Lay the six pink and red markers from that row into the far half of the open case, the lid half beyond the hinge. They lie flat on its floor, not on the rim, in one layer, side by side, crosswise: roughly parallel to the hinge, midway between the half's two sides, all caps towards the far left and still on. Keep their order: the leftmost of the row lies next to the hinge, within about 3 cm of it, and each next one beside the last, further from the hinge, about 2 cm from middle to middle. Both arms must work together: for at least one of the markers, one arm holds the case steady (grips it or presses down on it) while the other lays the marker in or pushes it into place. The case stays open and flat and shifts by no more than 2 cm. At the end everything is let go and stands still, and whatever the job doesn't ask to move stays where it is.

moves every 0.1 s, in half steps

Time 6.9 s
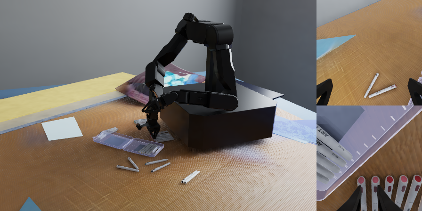C520 R495716683506600503468499595021e492615734 L482649629413538468480532593099e601642646

R517504491
R517504491
R517504491
R516502492
R508500496
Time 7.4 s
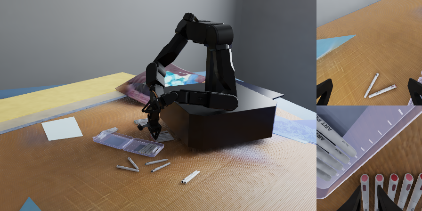C520 R497716682507600503467500594021e493616733 L482649629413538468480532593099e601642646

hold
R502500497
hold
R513500490495500496500
R525500481492498494500
R531506486492500494500
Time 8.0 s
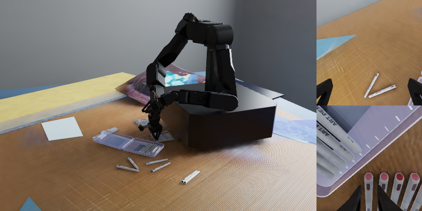C520 R499717681508600500466502594021e493617734 L482649629413538468480532593099e601642646

R531510494495500496500
R532510498
R531510499
R528506497
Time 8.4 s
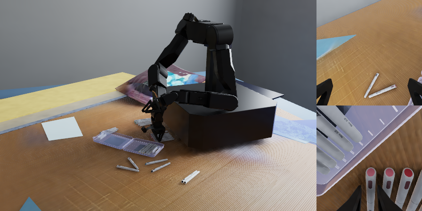C520 R504720683508600500466503594021e496619734 L482649629413538468480532593099e601642646

R529504492495500496500
R520506498497500498500
R509508507500500500500
R502504507502500501479
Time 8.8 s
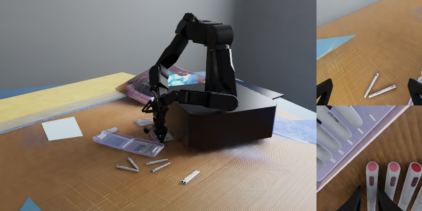C520 R506722683508600500466503594016e497621735 L482649629413538468480532593099e601642646

R499500504500500500479
R500498500498500499490
R499498502500502500490
R500498500500502500490
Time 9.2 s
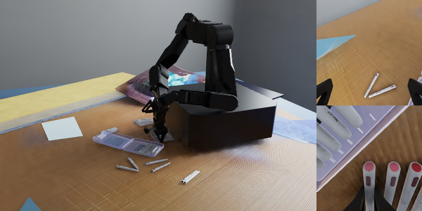C520 R506722683508600500466503594011e497621735 L482649629413538468480532593099e601642646

R477492507499502502490
R455486515499502504490
R455478508
R457470496498504503490
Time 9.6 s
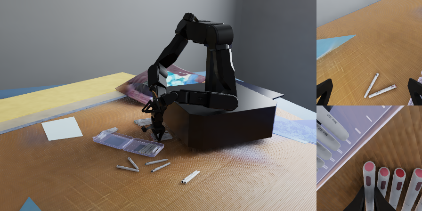C520 R502720685506600500466502594011e495620737 L482649629413538468480532593099e601642646

R476466486
R486466486
R472468503500498500490
R456470516502496501490
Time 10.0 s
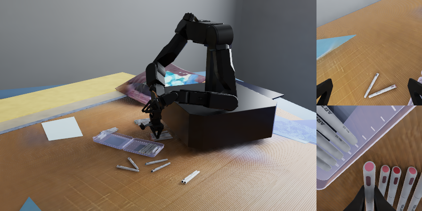C520 R499715684507600499465504594011e491617738 L482649629413538468480532593099e600642646

R438474530502482504490 L490506500501504496460
R435482540502470504490 L480510499502506491460
R431486545503466505490 L461526505502512484460
R434486545502464504490 L449542510503518477460
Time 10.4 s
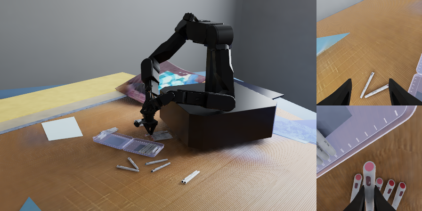C520 R489712691507600501446502584011e484610742 L477653631414546476489531595040e595642644

R431490545503466505490 L452556513504520472460
R427492550506470505490 L459562513502520471468
R444496535503484505490e484486520 L475546506501512480487
R439498536504484508490e486490524 L478550508503512480500
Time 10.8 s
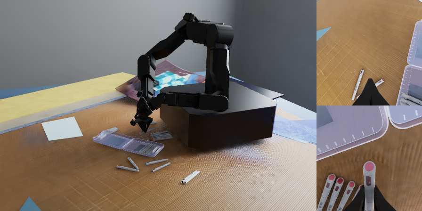C520 R480711697504600504428500570011e479605744 L469662635421559487507529595000e585640638

R438500540503478502490 L475562519504518475500
R446500536503486502490 L478546508502512481500
R431498542504484508490 L482548506502512478500
R428500542504474508490 L481562518503518474500
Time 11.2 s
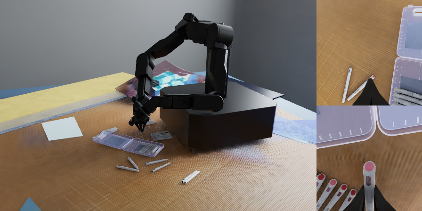C520 R474713702505600504417502555011e477604747 L465672640429571498522525594000e577638635

R438500540505486507490e493500525 L481548508502512481500
R448516546506496505490e502516530 L484550508503510480500
R473534547501500496490 L486564524506516474500
R486534543 L486550514503512480500
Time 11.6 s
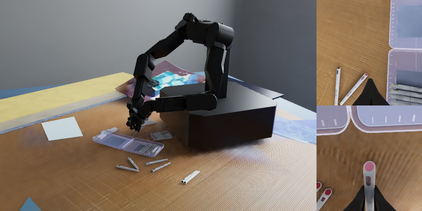C520 R468716709505600506412501548011e478605750 L462681641441580505535520592000e568635633

R485524516503502502490 L486550517503512480500
R485518490500498503490 L490566533506518474500
R487514487 L489552527505512481500
R496512489e516518492 L492544519505510484500
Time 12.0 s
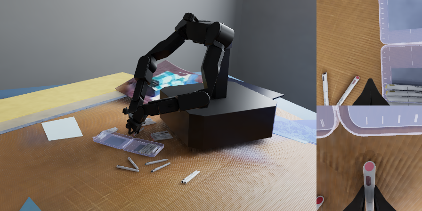C520 R467719708504600507411500546011e480608748 L460691645453587513546513588000e558632632

R494512501e512518502 L501552518505512481500
R493512505498508499490 L498546516504508482500
R488506503 L498532516503508487500
R487500497499506502520 L500518510502504491500
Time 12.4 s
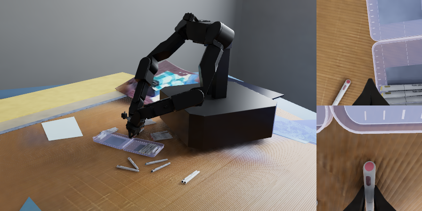C520 R467721710504600508411500546012e482610748 L460698648462591517553506585000e552630632

R492500494499504502520 L499510502
R498500493499504502516 L498502506
R497500495 L498500506
R499500494 L497500508
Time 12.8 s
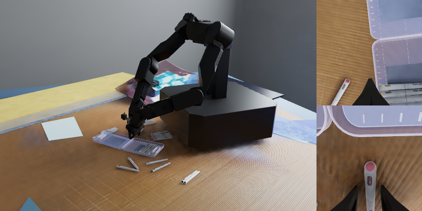C520 R467722709504600507411500546029e482610748 L461698647463591517553505585000e551629632

R499498494 L497500508
R498498496 L497500508
R475482503499504502530 L498500503
R450466509499504502530
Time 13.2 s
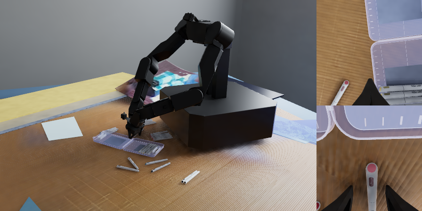C520 R466721708504600506412501547050e481610748 L460698648463591518553505585000e550629633

R443462508499504504517
R448468515495506509500
R477482520492502507500
R504488527487500507500
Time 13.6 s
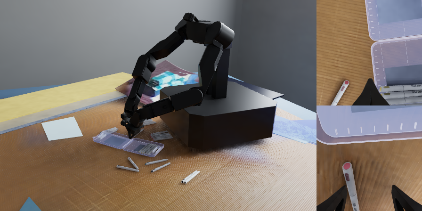C520 R458716711499600502414498551059e478606753 L460698648463591518553505585000e550629633

R513488526481498511500
R539496538477496507500
R554506545474498507500
R557510538484496500500
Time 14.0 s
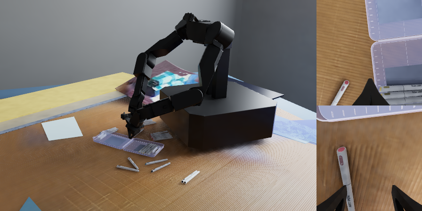C520 R462717718490599486414499552059e476606769 L460698648463591518553505585000e550629633

R551506533483496502500
R526490526472498516500
R529488541472498516500
R536500561474500513500
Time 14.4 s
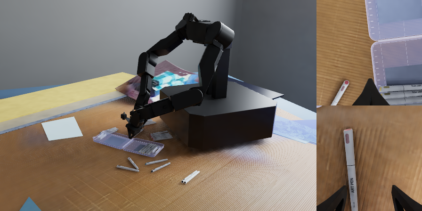C520 R466716724479592468414498551059e479608781 L460698648463591518553505585000e550629633

R540502527478498508500
R539500490481494505500
R525498466483494505500
R519500467490496503500
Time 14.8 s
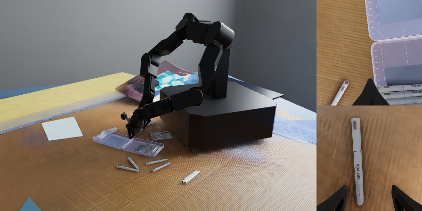C520 R471717725475587457413500550059e482611787 L460698648463591518553505585000e550629633

R515502468493494502500
R507502478494496501500
R495506491
R488510498
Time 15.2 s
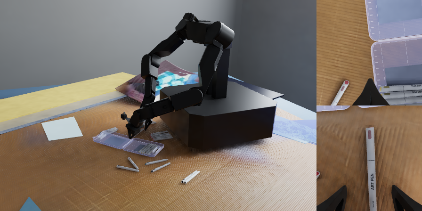C520 R473718720476585454412501548059e483613785 L460698648463591518553505585000e550629633

R495512503502500501487
R501512508502498501487
R504512511503498500493
R501508508
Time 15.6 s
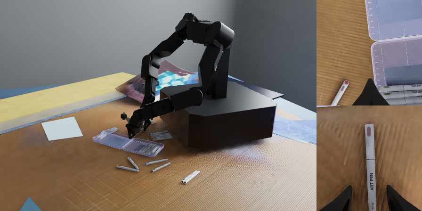C520 R473720721476586454412501548046e483614784 L460698648463591518553505585000e550629633

R499504504
hold
hold
R504506511506500499484
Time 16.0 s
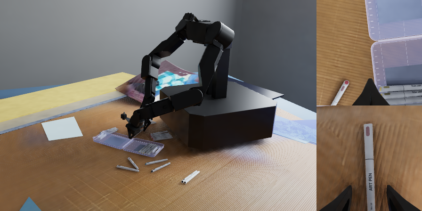C520 R473720721476586455412501548041e483614784 L460698648463591518553505585000e550629633

R509510517510500497484
R510508510507500498463
R508504503501500498471
R506500499498498499486
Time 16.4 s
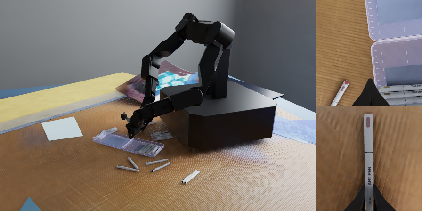C520 R473721723477588458412500548011e483614784 L460698648463591518553505585000e550629633

R504500501500498500490
R503502502500500500490
R503500502500500500490
R486478512502502501490 L501510506
R469456519502502504490 L498518512
R470456512 L500518513
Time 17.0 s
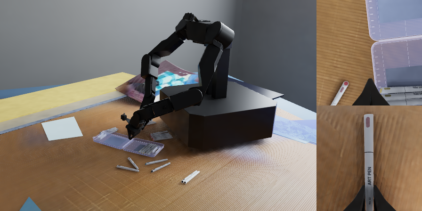C520 R472718725476588459413499549011e482612786 L460700649463591518553505585000e549629634

R461452492496500505490 L499532524
R470448471 L496546530
R464446443493498502490 L505554532
R455454431492498504490 L509552527
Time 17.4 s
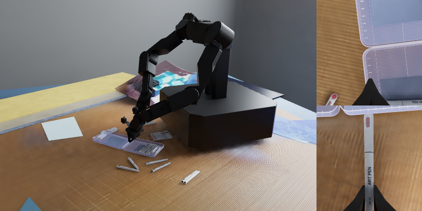C520 R466711721475588459412498548011e479607786 L459708654462591518553505585000e545629637

R453464427493498502490 L508548516
R462472439 L505532509
R445476451 L508526509
R434482455500502503490 L508524506
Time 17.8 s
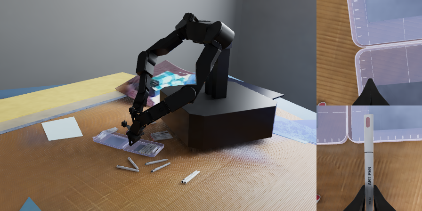C520 R462709711478587457411500545011e477606779 L460714655463591518553505585000e542628640

R420478447 L509526505
R436476455496502505490 L506518505
R440482460496502505490 L505514504
R438492459 L502512504
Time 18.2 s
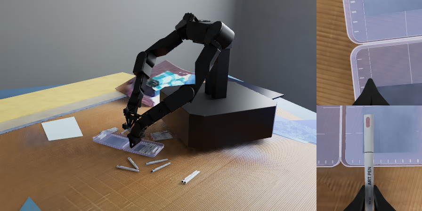C520 R453708702479587456410500544011e475605770 L461717655463591518552505585000e540627641

R424488445499504504490 L503512505
R429482441498502506490 L503508505
R432488457499504507490 L503506505
R445496476499506504490 L499502504
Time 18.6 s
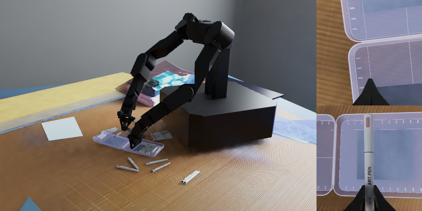C520 R445707692479587455409500542011e476605757 L461719655463591518552504585000e539627641

R452498480499506504490 L499500504
R474506487502504501490 L498500506
R491512495 L498500506
R503516500500504497490 L499500504
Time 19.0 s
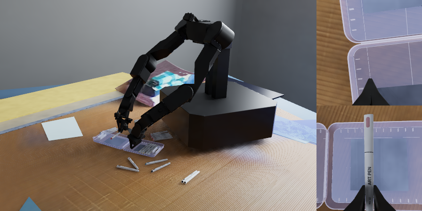C520 R442709689478587456410499543011e478606751 L461719656463591518553505585000e539627641

R508516503
R501512498
R498508493
R497504495
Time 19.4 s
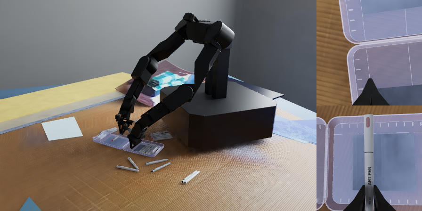C520 R443712689479587456410500543011e480608749 L461719656463591518553505585000e539627641

R502506501
R502508504501500498490
R502508504
R497506500
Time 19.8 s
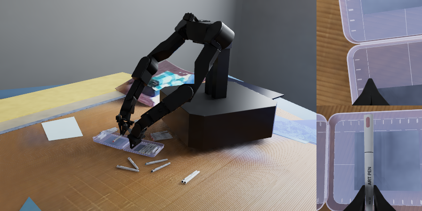C520 R444713689479588457410500543011e481609748 L461719656463591518553505585000e539627641

R498504499
hold
hold
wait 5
R509506492 L504504501
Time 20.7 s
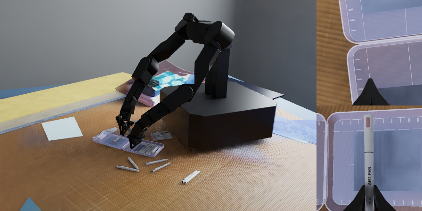C520 R444714689479588457410500544011e482610747 L461719656463591518553505585000e539627641

R518512486 L512508502
R532518482 L516512502
R532520485 L513512503
R522512492 L513512506
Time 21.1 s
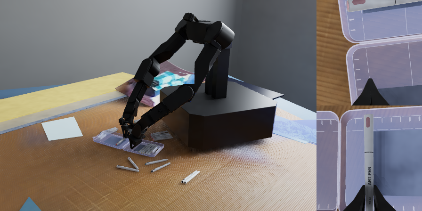C520 R450717685480588456410502543011e484612745 L461719656463591517553505585000e539627641

R514510496 L516512502
R511508496 L516512502
R516510492 L518514504
R515510494 L515510504
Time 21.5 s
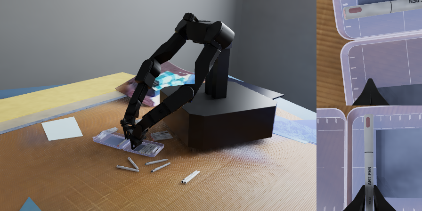C520 R452718684480588456410502544011e485613744 L463721656463591518553505585000e540628642

R510508497 L513510503
R507508501 L516512502
R507508501 L518512504
R508508499 L516512505
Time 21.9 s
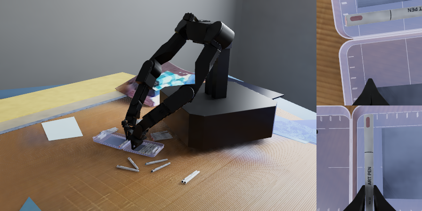C520 R454719683480588456410502544011e486614743 L463721657462591518553505585000e540628642

R508506499 L518512506
R504504501 L516512505
L518512506
L516512505
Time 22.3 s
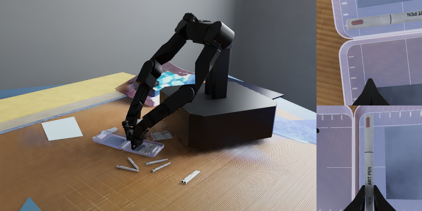C520 R455720683480588456410501544011e487614742 L463721657462591518553506585000e540628642

L516512505
L515510504
L513510506
L513510503
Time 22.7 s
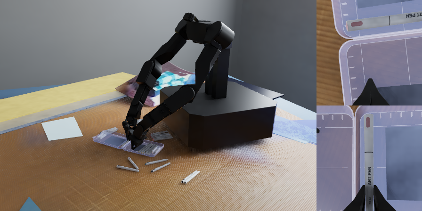C520 R455720683480588456410501544011e487614742 L463721657461591518553506585000e541628642

L513510503
L513510503
L513508503
L512508502
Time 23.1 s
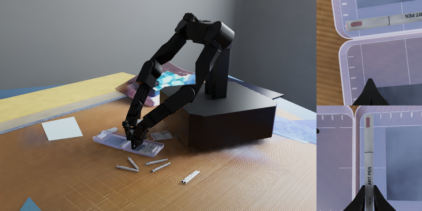C520 R455720683480588456410501543011e487614742 L463721657461590518553506585000e541629642

L512508502
L510508500
L510508500
L510508500
L510508500
L510508500
L510508500
L510508500
L510508500
L510508500
R500500500500500500514 L510508500
R500498500502500501508 L510508500
R500500500500500500506 L510508500
